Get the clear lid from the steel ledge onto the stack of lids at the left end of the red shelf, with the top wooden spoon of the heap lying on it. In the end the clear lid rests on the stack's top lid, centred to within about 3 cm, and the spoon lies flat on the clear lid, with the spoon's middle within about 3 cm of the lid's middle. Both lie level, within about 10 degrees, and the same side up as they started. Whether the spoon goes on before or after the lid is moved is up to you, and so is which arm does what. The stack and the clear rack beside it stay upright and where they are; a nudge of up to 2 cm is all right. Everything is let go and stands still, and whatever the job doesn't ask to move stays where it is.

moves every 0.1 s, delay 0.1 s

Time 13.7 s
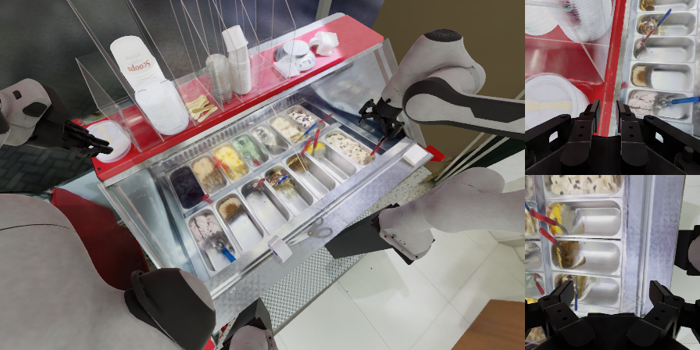C564 R600648367501600499558499418085e666564270 L393614327523592531566509425020e463568225

L559509507506507520494
L560511528507507522490
L554513529506506518495
L546511530506506519490
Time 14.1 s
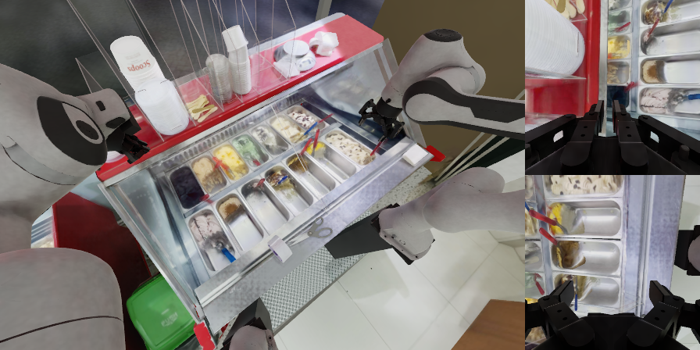C564 R600648367501600499558499418085e666564270 L417617332503593538553530421010e477558206

L550509533506507521494
L549509539506506519492
L542511543505505516500
L527512547504504513500
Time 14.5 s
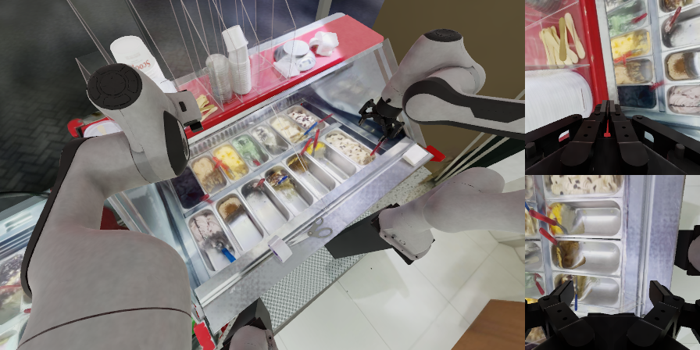C564 R600648367501600499558499418085e666564270 L438621347483587546534549420002e482558206

L523512550504503511500
L516508542503503509500
L513506533503503508499
L507501516502502505499
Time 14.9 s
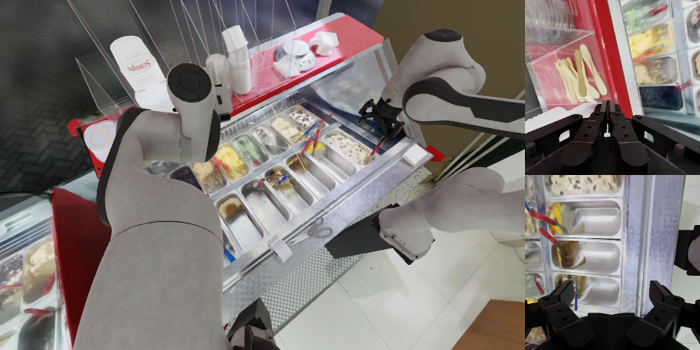C564 R600648367501600499558499418085e666564270 L447626366472581551522557421001e482561219

L502500504
L500498498
L502498499
L503500499
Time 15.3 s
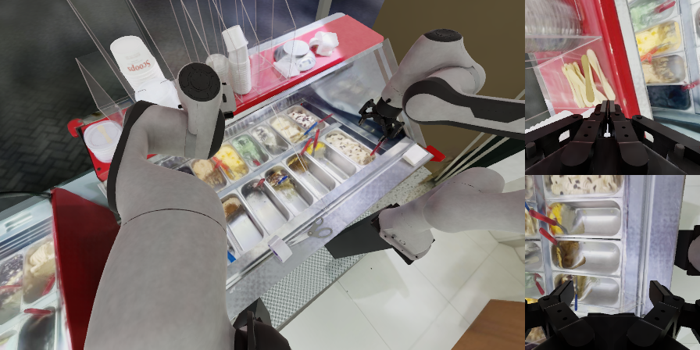C564 R600648367501600499558499418085e666564270 L447626369470580552521559422001e482562221

L502500499
hold
hold
hold
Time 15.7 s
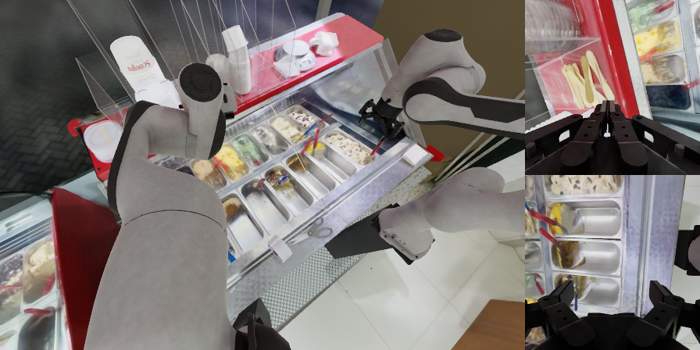C564 R600648367501600499558499418085e666564270 L448626368470580552520559422001e482562221

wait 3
L501503511501497499499
L502507522503494499499
L502510534505491499499
L502510536506491499499
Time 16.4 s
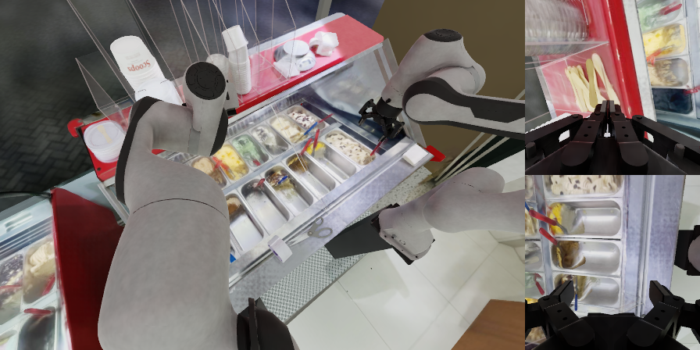C564 R600648367501600499558499418085e666564270 L448628374469579553525561425001e482564225

L499504523504494500499
L499504519503494500499
L500505518504493499499
L501507521504493499499
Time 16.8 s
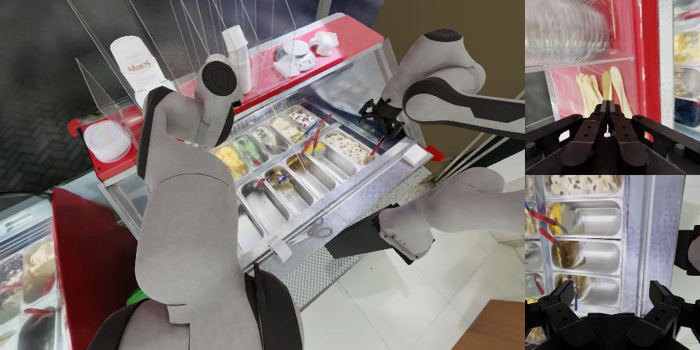C564 R600648367501600499558499418085e666564270 L449630384464576555533565432001e483569234

L501505514502495500499
L498502508
L499503507
L499507508
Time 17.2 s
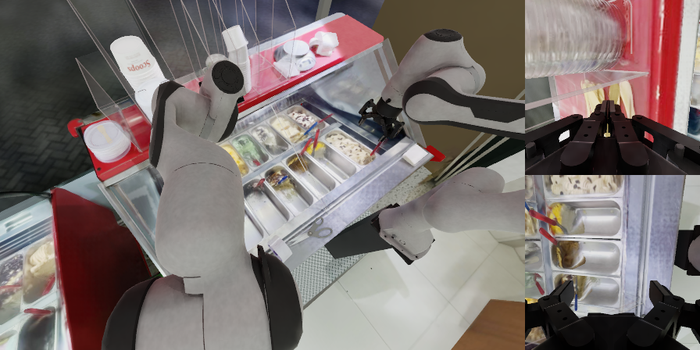C564 R600648367501600499558499418085e666564270 L449633389462574555537567435001e484572240

L500507508
L500503506
L499503505
L499506504
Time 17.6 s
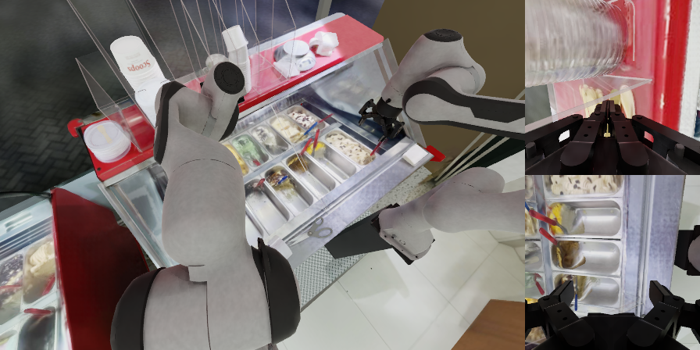C564 R600648367501600499558499418085e666564270 L449635391461574555537567435001e484574242

L499507504
L500503503
L500503501
L500503501
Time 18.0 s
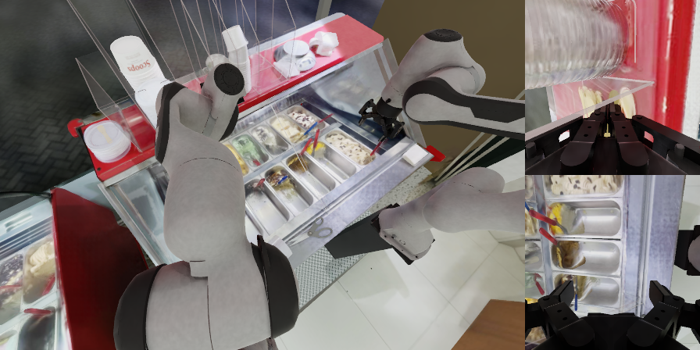C564 R600648367501600499558499418085e666564270 L448636392461574555537567436001e484575243

L500503501
L500503501
L500503501
L500503501
L500502500
L500502500
L500502500
L500502500
L500502500
L500502500
L501502498500507500499
L502502496499513500499
L501503493500516500499
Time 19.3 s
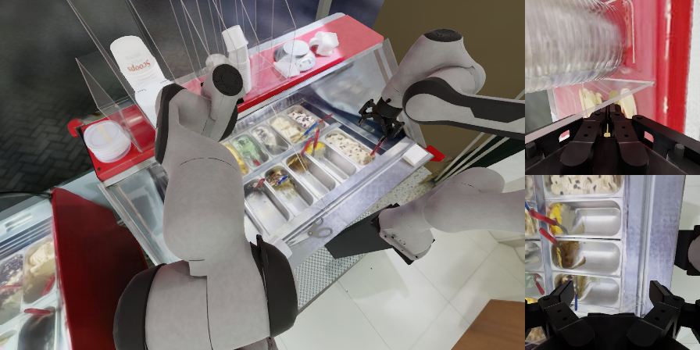C564 R600648367501600499558499418085e666564270 L448636393464574557532567433001e483575243

L501503492499515501499
L502503493499515500499
L501503492498515500499
L501503492499515500499
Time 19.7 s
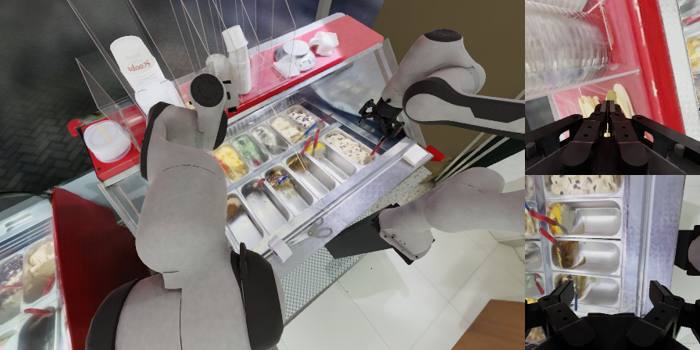C564 R600648367501600499558499418085e666564270 L449636391477574564516567428001e478573239

L501503492499515501499
L500503493499516501499
L500502492499516501499
L499502492499515500499
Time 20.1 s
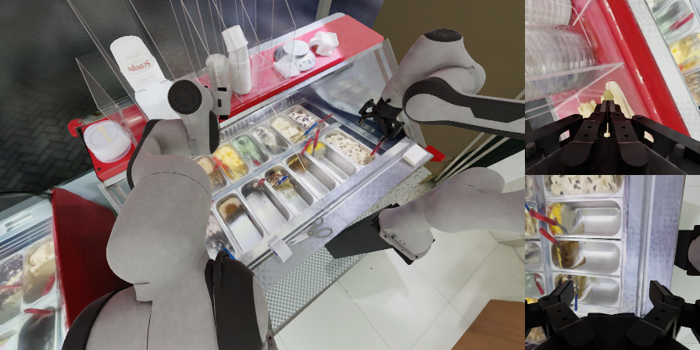C564 R600648367501600499558499418085e666564270 L449636389490574567498567426001e472572236

L499503492499515501499
L498502494498507504499
L497502495498499507499
L497501496498495509499
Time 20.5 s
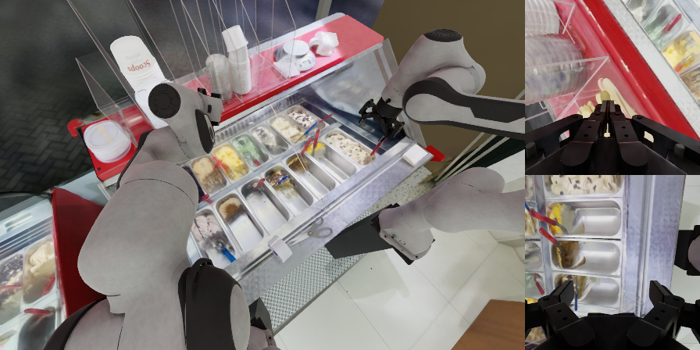C564 R600648367501600499558499418085e666564270 L447637387497574567485566426001e469571234

L496501495498495509499
L496501496498497506499
L498501497
L498495497496500502499
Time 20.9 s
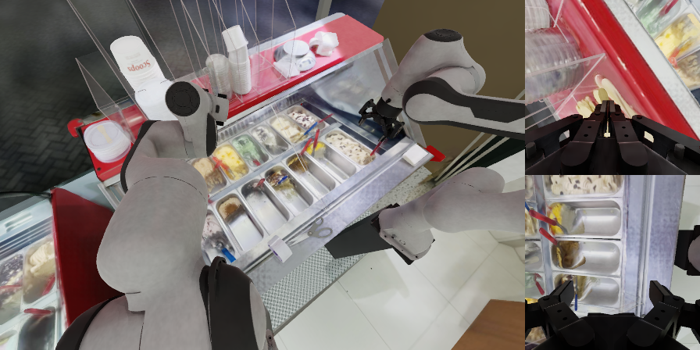C564 R600648367501600499558499418085e666564270 L447636386487574566483563425001e473571235

L497489497492500504499
L496489498487499506514
L496489501486499507505
L493494502483499509512
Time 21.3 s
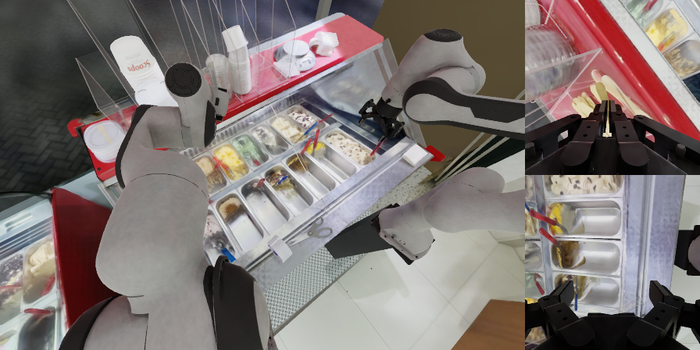C564 R600648367501600499558499418085e666564270 L445634385482582555480551417008e474572236

L490494503481498510500
L490492503481498510514
L492490503483499508507
L493493502487499506509
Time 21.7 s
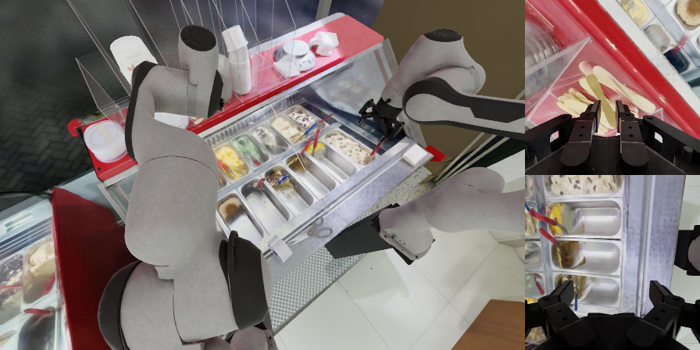C564 R600648367501600499558499418085e666564270 L442634385470590530477524406021e475580246

L493493502490499505500
L497493501496500503500
L498494500
L498494499
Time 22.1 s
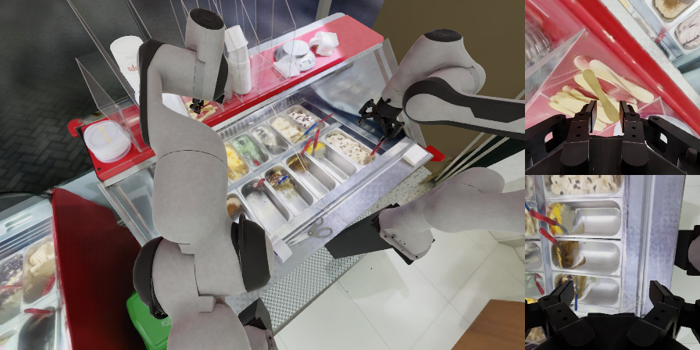C564 R600648367501600499558499418085e666564270 L441633386465592519477511403027e476589255

L499496499
L500496500
L500496500
L499496500
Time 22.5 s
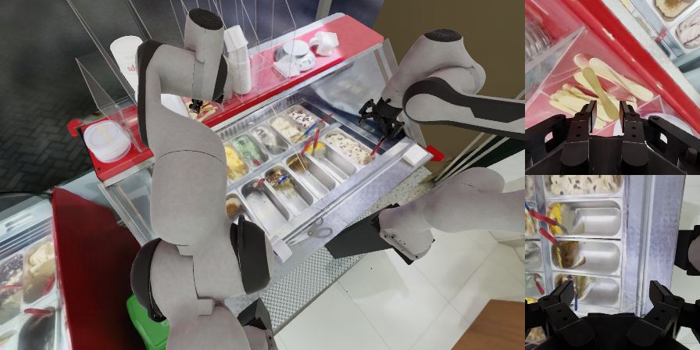C564 R600648367501600499558499418085e666564270 L440633386465592520477512404027e476588254

L500498500
hold
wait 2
L502500501505497498500
L504500503509494495500
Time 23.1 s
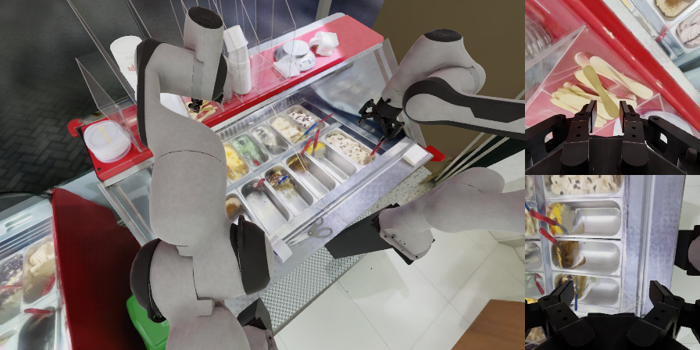C564 R600648367501600499558499418085e666564270 L440632386465591521477513403027e476587253

L506501504514492491490
L506501504515490490490
L508502505518489489487
L510502506519489489494
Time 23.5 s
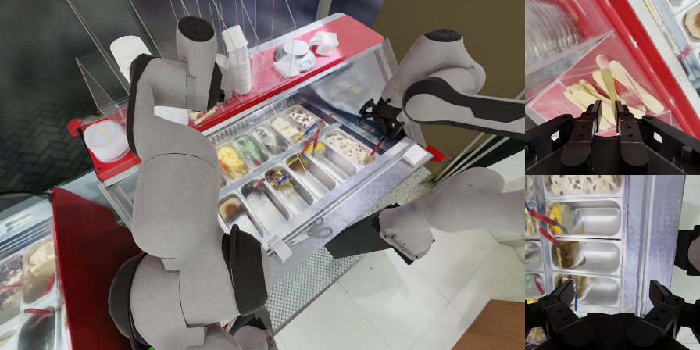C564 R600648367501600499558499418085e666564270 L443632388473590535494535406016e475580247

L508502505519490489490
L506502503517490489494
L505501502515491491490
L504502502513492493495
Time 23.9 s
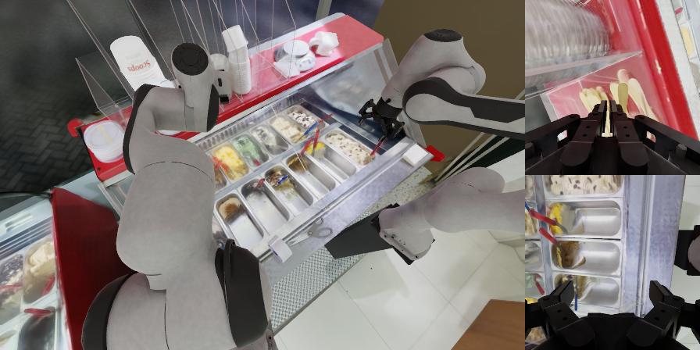C564 R600648367501600499558499418085e666564270 L446632391479582554515557419005e475575241

L504507503508495495500
L505511504504498498500
L504510503
L501508502
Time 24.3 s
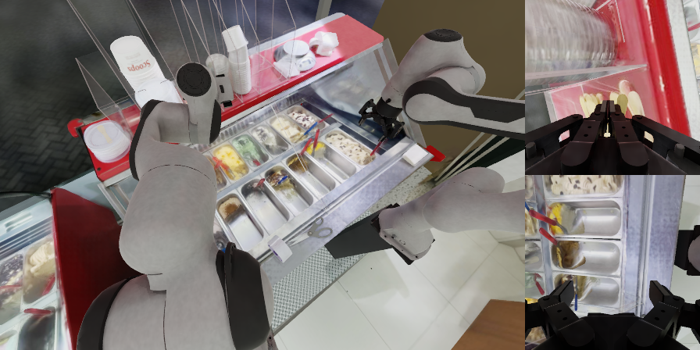C564 R600648367501600499558499418085e666564270 L448635392481577561523564426001e475574240

L498504500
L498503500
L499503500
L499503500
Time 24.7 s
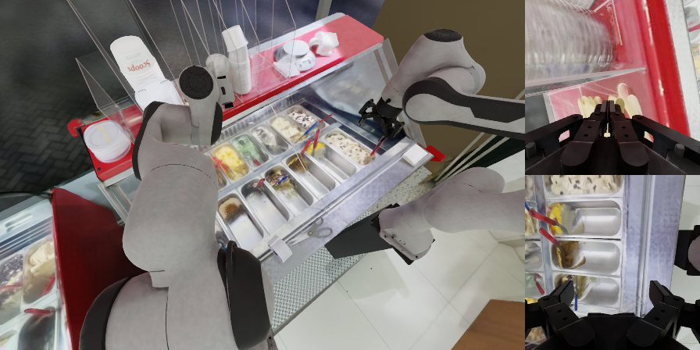C564 R600648367501600499558499418085e666564270 L448636392481577561523564427001e475574240

L499503500
L500503500
L500503500
L500503500
L500503500
L500503500
L500503500
L500503500
L500503500
L500501499499501500499
L500500499499502500499
L501500497499506500499
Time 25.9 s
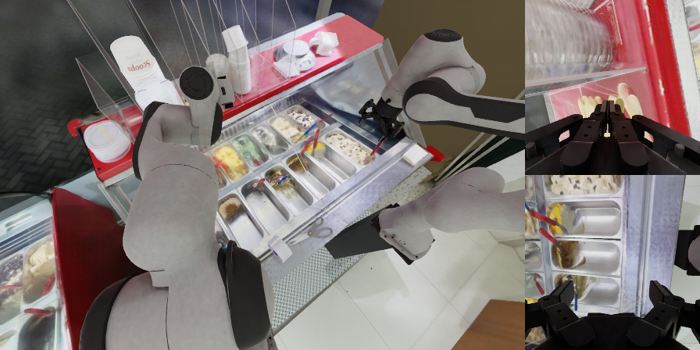C564 R600648367501600499558499418085e666564270 L448636392481576561522564427001e475574240

L501501495499509501499
L501501493500512501499
L502501492500513501499
L502501492499512500499
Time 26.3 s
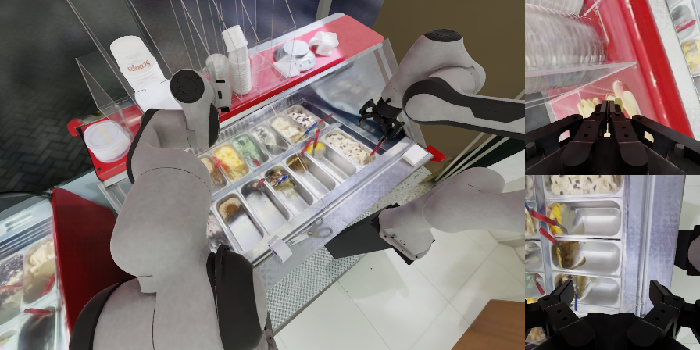C564 R600648367501600499558499418085e666564270 L448636391487576563510565424001e473573239

L502501492499512501499
L502501495499507500499
L501501496
L502501498
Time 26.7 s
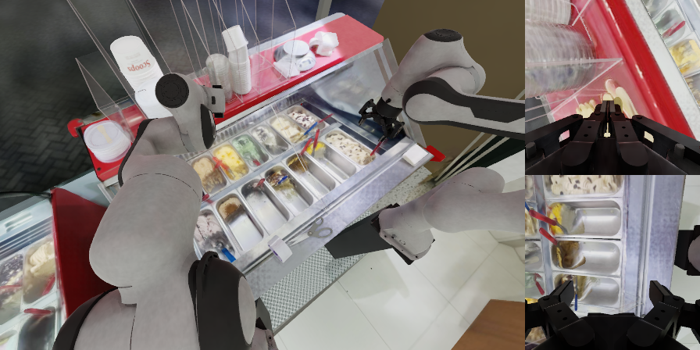C564 R600648367501600499558499418085e666564270 L448636389495576564500564423001e470572237

L502501498
L502501498
L502501498
L501501499
hold
